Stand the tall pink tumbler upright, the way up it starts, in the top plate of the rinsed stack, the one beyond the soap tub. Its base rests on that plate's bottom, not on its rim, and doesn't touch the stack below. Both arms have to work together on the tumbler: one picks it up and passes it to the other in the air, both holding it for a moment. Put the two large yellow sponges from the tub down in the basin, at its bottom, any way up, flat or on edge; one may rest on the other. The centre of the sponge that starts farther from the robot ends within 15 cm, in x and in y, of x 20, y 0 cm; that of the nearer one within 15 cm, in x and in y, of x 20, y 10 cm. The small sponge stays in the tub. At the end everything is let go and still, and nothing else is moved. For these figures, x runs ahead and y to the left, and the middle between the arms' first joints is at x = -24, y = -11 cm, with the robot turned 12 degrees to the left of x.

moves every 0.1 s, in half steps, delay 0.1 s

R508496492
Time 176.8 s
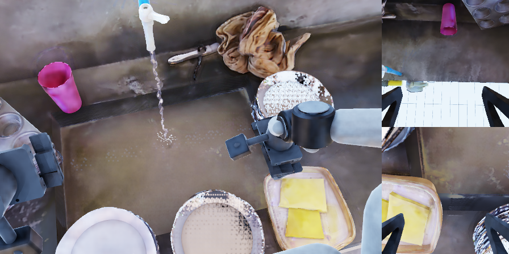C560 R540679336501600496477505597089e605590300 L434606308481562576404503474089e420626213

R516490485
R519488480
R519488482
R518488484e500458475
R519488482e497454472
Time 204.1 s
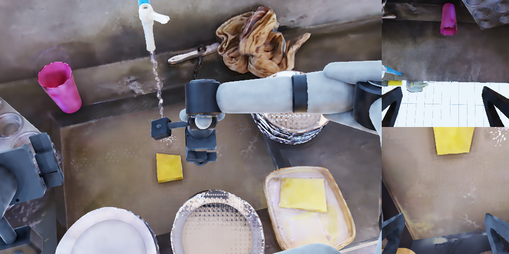C560 R501688348500600499496501600089e567602325 L434606308481562576404503474089e420626213

R528484497
R529488491
R530488489
R530488489
R529486491
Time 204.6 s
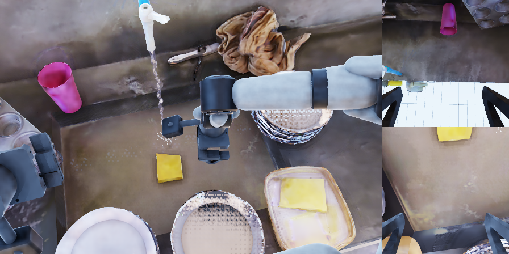C560 R507684347500600500496500600089e573596323 L434606308481562576404503474089e420626213

R518492492e510474492
R519494490e510474492
R523490491
R529488493
R530490489
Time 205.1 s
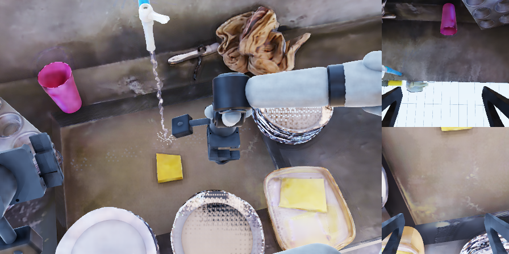C560 R513681346500600500496500600089e577591321 L434606308481562576404503474089e420626213

R530490489
R528490488
R528490486498502500500
R529492483
R531492483
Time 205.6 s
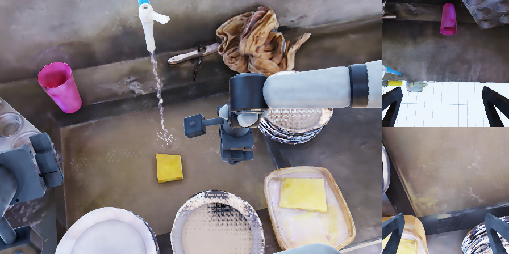C560 R519679345501600501497499600089e583587317 L434606308481562576404503474089e420626213

R529494485
R528492486
R527492484498502501500
R529494485
R529496485
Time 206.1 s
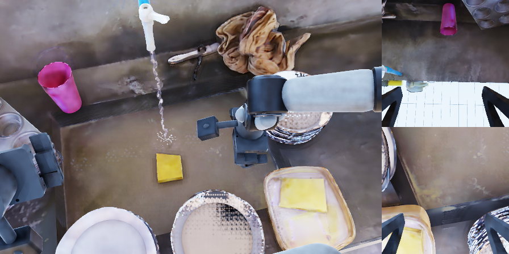C560 R526677342500600500498500600089e588583313 L434606308481562576404503474089e420626213

R529496485
R528494486498502500500
R529496485
R527496484
R525498482
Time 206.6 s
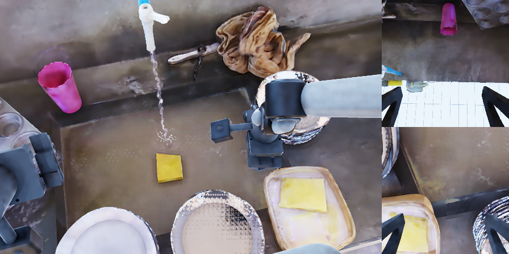C560 R533676339500600500499500600089e593580308 L434606308481562576404503474089e420626213

R527498482500502500500
R528500480
R527500482
R528498486500502500500
R527498484
